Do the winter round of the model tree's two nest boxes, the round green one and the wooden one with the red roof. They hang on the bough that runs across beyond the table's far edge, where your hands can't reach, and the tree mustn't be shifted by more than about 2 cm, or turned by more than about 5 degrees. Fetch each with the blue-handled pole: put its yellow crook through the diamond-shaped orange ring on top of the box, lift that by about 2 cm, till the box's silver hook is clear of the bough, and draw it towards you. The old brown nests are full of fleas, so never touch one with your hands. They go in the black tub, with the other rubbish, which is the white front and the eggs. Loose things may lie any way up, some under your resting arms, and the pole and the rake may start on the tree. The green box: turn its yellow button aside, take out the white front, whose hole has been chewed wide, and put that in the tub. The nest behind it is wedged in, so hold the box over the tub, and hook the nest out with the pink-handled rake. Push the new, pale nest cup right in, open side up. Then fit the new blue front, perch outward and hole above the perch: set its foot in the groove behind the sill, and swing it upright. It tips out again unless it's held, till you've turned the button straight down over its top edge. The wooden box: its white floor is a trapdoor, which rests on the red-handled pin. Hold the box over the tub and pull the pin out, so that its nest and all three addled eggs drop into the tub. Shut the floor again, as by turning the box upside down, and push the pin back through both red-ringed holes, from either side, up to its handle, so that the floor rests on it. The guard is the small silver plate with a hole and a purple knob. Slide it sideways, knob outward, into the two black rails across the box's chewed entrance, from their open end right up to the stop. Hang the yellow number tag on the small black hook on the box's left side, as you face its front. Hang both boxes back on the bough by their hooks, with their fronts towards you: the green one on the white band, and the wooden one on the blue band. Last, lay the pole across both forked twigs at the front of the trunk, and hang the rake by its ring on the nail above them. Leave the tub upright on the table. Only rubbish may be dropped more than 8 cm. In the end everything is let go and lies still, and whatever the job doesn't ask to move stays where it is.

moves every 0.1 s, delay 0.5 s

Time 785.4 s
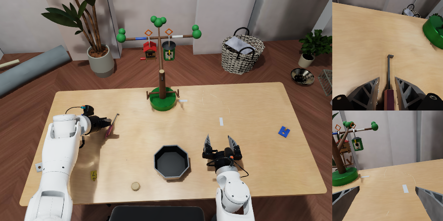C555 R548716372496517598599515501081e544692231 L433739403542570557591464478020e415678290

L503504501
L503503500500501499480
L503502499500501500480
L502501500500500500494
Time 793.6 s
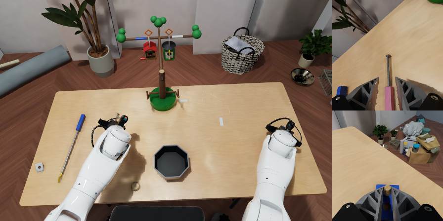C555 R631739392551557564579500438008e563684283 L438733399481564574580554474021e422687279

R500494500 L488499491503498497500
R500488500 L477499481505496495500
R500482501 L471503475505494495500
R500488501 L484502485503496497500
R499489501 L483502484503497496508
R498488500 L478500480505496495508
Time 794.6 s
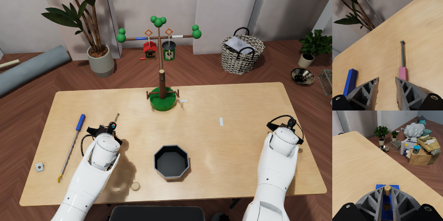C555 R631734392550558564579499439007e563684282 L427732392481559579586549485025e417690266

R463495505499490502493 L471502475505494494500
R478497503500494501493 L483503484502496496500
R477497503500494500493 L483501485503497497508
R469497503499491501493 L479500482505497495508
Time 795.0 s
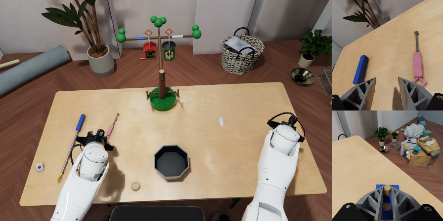C555 R629730392549559565580499440007e562685281 L418732385480555581589544493030e414690256

R461497504499489501493 L472503476505496494500
R476497502499494501493 L482502484503497496500
R475498502499494501493 L482502483502497497500
R468497503499491501493 L479500481505496495500
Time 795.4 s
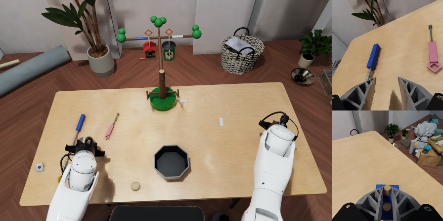C555 R618729393541560569586499450007e561687277 L409732378478551583593538501033e412689246

R461497503499489501493 L473502476505495494500
R475497502500493500493 L483503484503497495500
R476498502500494500493 L482502484503497496508
R468498502499491501493 L478502480505497494508
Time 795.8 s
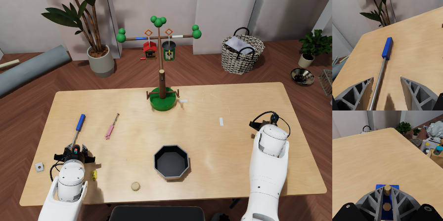C555 R604729395530563572592500462007e559689274 L399732370477547586595530509037e411687237

R461497502499489501493 L473504475505496494500
R476497501500493500493 L482504483502497496500
R477498500500493499493 L483503483502497495500
R470498500500491499493 L478501480505497494500
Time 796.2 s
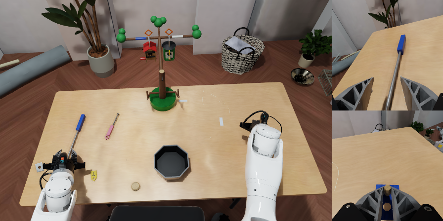C555 R594728396522564574596500471007e559689272 L391732364477543587596524514041e411685231

R462497500500489500493 L472504475505496494500
R476498500500493500493 L481504483503497496500
R477498500500493499493 L481503484503497496500
R470498500500490499493e508499498 L478502480505497494500
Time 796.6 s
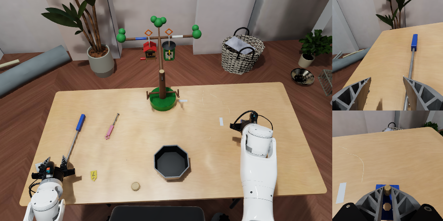C555 R581728396512565575599501483007e559690271 L382732357476539589597515519045e411683225

R463497499500489500493e508498499 L472504475505496493500
R477498499500493500493 L482504483503497495500
R475498499500493500493 L493503492
R469498498500490499493 L500502498
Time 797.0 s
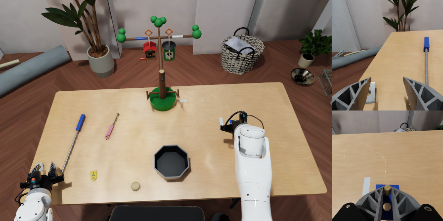C555 R569728396503565576600500495007e560690270 L373732350476535591597507523045e412682221

R462498498500488499493 L501502499
R477497499501493499493 L501502499
R477496499501493500493
R469498497501490500493
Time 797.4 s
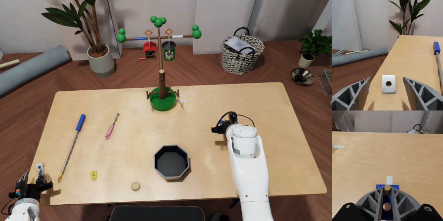C555 R555728396492565575599500510007e561690269 L366732344474532591596500527045e413681219

R463498497501488499493
R477497499501493499493
R477496499501493499493
R469497497501490499493
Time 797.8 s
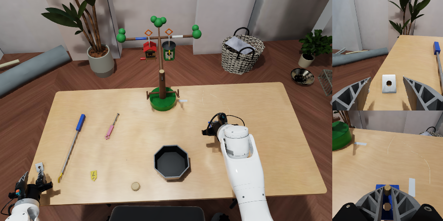C555 R545728395484565574598500521007e562690269 L366732344474532591596500527045e413681219

R462497496501488500493
R477498498501493500493
R478499497500493499493
R470499495500490499493e505495509
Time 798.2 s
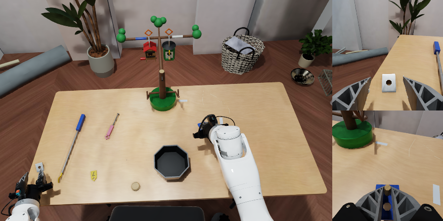C555 R534728393475566571594499533007e563689270 L366733344474532591596499527045e413681218

R464499494501488499493e504495511
R478499497501493499493
R477499496500493500493
R470499494501490500493
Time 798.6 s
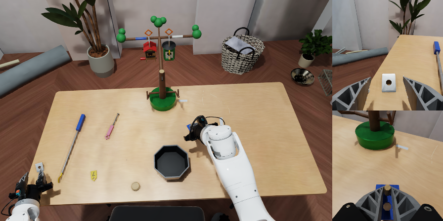C555 R519728391465565567588499548007e563688273 L366733344474532591596499527045e413681218

R463500492501488500493
R476500495500492500493
R476499495501492500493
R470499493501490501493
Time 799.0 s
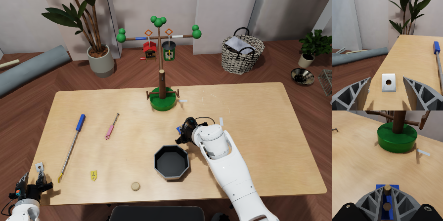C555 R510728389458566563582498557007e564687275 L366733344474532591596499527045e413681218

R464500490500489501493
R477499495501493500493
R476499495501492500493
R470500492500490501493
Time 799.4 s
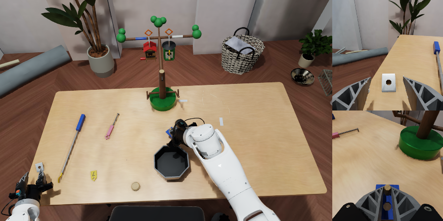C555 R497729386448565556572498569007e563686279 L366733344474532591596499527045e413681218

R464499490501488501493
R477500494501493500493
R477500493501493501493
R471500490501490502493
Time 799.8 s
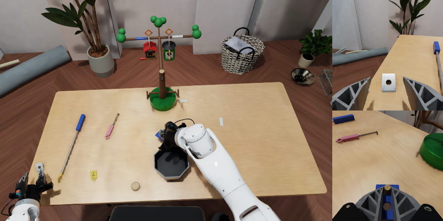C555 R487730383442565550564498577007e561685282 L366733344474532591596499527045e413681218

R465500488500488502493
R477500494500493501493
R478500494501493501493
R471500490501490502493
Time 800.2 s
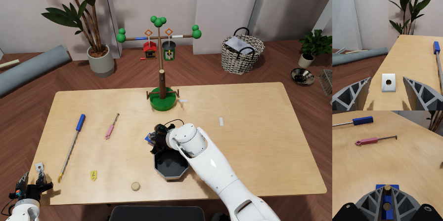C555 R476730379435564542553499585007e558684285 L366733344474532591596499527045e413681218

R465500487501489503493
R478500493501493502493
R479501492500493501493
R475501492501492502493
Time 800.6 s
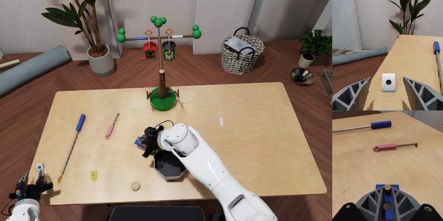C555 R463731374428562531540500592007e553682289 L366733344474532591596499527045e413681218

R473500491501492502493
R480502493500493501493
R488500497500496501493
R495505500
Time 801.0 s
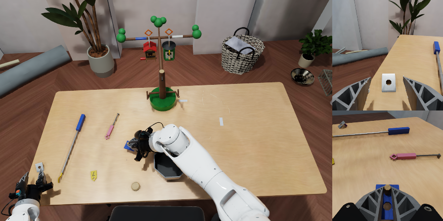C555 R454732371423560524530500595007e548681292 L366733344474532591596499527045e413681218

R497508501
R497509501
R498507501501499500493
R498506502
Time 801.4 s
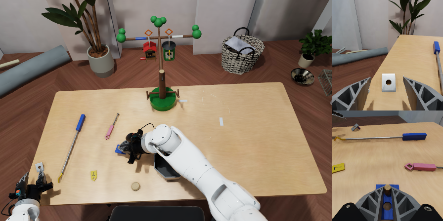C555 R445733367420558516521501598007e543679294 L366733344474532591596499527045e413681218

R499502502
R499502501
R499504501
R499505501
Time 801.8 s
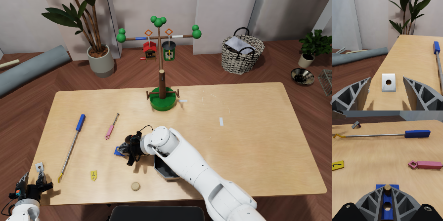C555 R444737367420557516520501598007e541679295 L366733344474532591596499527045e413681218

R499502502501500500518
R499500502501500500518
R499499502500500500513
R499498502
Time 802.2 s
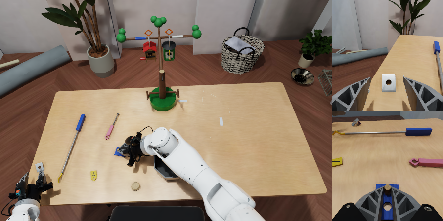C555 R444739367420557516519501598007e540679295 L366733344474532591596499527045e413681218

R499497502
R499497502
R499498501
hold
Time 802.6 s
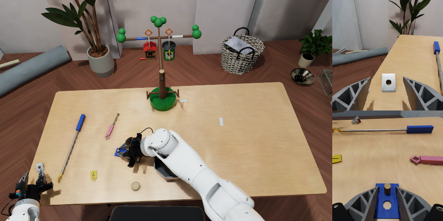C555 R444740367420558515519500598024e540679295 L366733344474532591596499527045e413681218

hold
hold
hold
R504492500 L500506505
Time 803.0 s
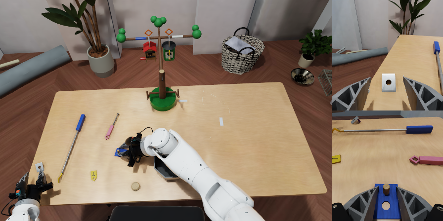C555 R444740367420557516519500598024e540679295 L366733344474532591596499527045e413681219

R507485499 L500512508500499500500
R508486499 L500511509
R506490499 L499509507
R506492499 L498507506
R505493499 L498506506
R505494499 L498504506
R505494499 L498504505
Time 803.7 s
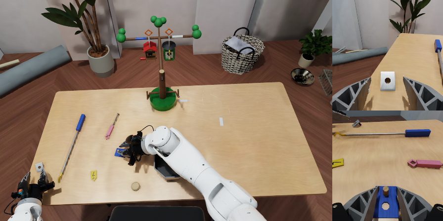C555 R446735367420557515519500598024e543679295 L366737346474532591596499528045e413683222

R505495499 L498503504
R503498499 L498503504
L498502504
R501502500 L499500503500499501460
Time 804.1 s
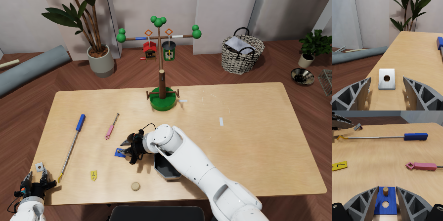C555 R448731367419557515519500598024e546679294 L365740348473532591596499529045e413684224

R501501500 L499499502500499501460
L500499502500500500470
L500499501500500500473
L500499501500500500473
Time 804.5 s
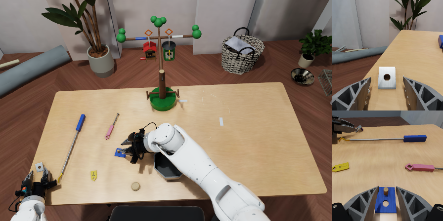C555 R448730366419557516519500598024e547680294 L365741349473532591596499529045e413685226

L500499501500500500473
hold
hold
hold
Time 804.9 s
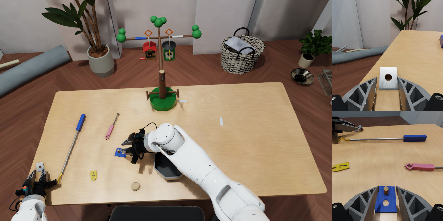C555 R449730366419556515518499598024e549680293 L365740350473532591596499529027e413684226

hold
R505491496504496504500 L500490500
R510481492508492508500 L500480500
R514478491509491509500 L500476499
R513478490509491510500 L502476499501501500490
R512480491509492509500 L516480500503505495490
R512482492508493508500 L528485500504507491490
R508485494506495506500 L525491499503506493490
R508487495506496506496 L527492499503506492490
R508484493507494508500 L531491500503507490490
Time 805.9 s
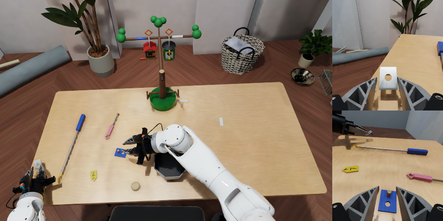C555 R453721362410543510506488599024e555681291 L367731350475532591596497528027e413683223

R509486494506495507500 L529492499503507491490
R508486495507496507500 L529491499503507491490
R508484493508496508500 L532491499502508490490
R509486494506496506500 L529491500502507491490
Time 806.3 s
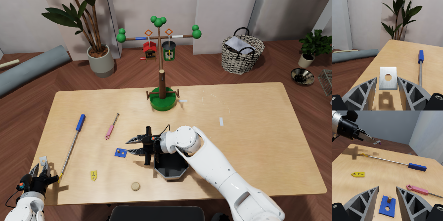C555 R457714359406532506499478597022e561681289 L379727350488529595597483518027e414682219

R509486494506496506500 L530492500502507491490
R509483494508496508500 L534492499502508490490
R508486494507496507500 L530492499502507491490
R504493497503498504500 L530492499501507491490
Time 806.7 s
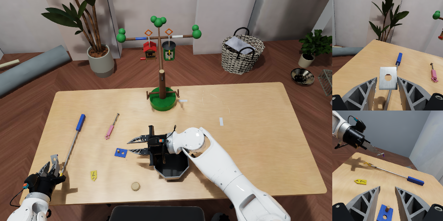C555 R460708356402522503495467594021e564681287 L391722350502526596595469506027e415681217

R501498500 L534491500501508489490
L531492500501508491490
L530492500501508491490
L533489501501509490490
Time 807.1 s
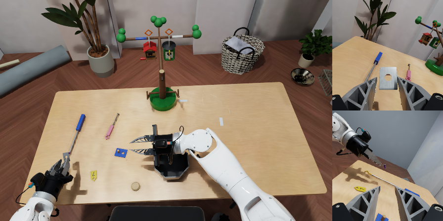C555 R463702354401513499494458591021e566681286 L402719350514523596591458496027e416681216

L530490501500508491490
L531490501500508491490
L534489501500509490490
L530490501500508491490
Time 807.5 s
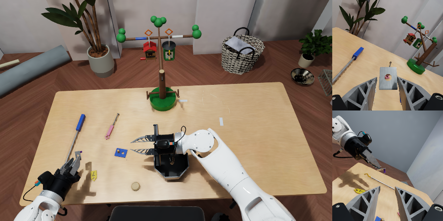C555 R464702354401512499494458590021e566681285 L417715350530518594581444485027e417681216

L530490501500508492490
L531490501499509492490
L529490501500508492490
L517493501500505495490
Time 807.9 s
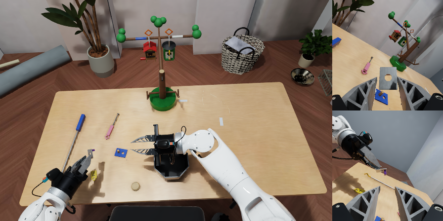C555 R464702354401512499494458590021e566681285 L430711350543514589570433476027e417682218

L514496501499504496490
L515495501500504496490
L515495500500504496490
L512496500499503496490
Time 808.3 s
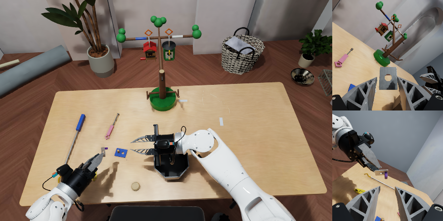C555 R464702354401512499494458590021e566681285 L441707350553509584560426470027e417683220

L509497500500503497490
L508497500500502498490
L507498500499502498490
L508497500500502498490
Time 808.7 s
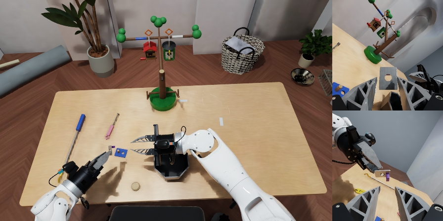C555 R464702354401512499494458590021e566681285 L446705350558507581554423468027e417684222

L508498500500502498490
L506499500
L503499500
hold
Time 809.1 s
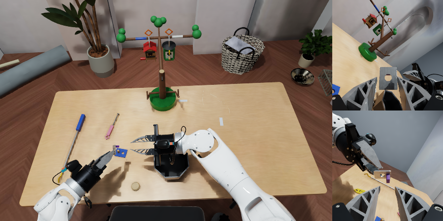C555 R464702354401512499494458590021e566681285 L450704350561506579550420466027e417685223

hold
hold
hold
R493501501
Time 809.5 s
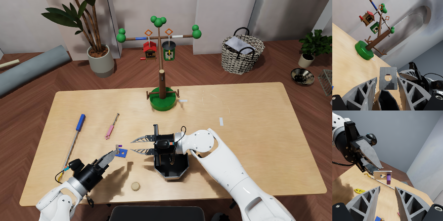C555 R464702354401512499494458590021e565682286 L452704350563505578549420466027e417685223

R487501502501501500500
R489501501
R491502500
R490503500
R490501500
R492502500
R492502500
